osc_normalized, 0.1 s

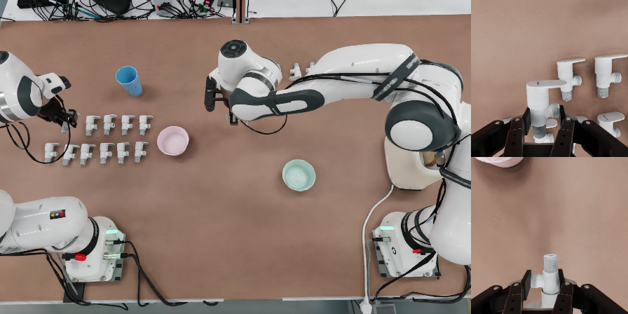R 420 42 92, -3 1 -100, 100 -4 -3, 41. L 406 664 87, -1 1 -100, -8 -100 -1, 41. Camera -88 40 1025, 35 0 -94, -1 -100 -1

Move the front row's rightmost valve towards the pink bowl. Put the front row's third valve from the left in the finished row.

[-0.006, 0.017, -0.040, 0.001, 0.002, 0.013, 0.98, -0.002, 0.018, -0.040, -0.003, 0.001, 0.013, 0.98]
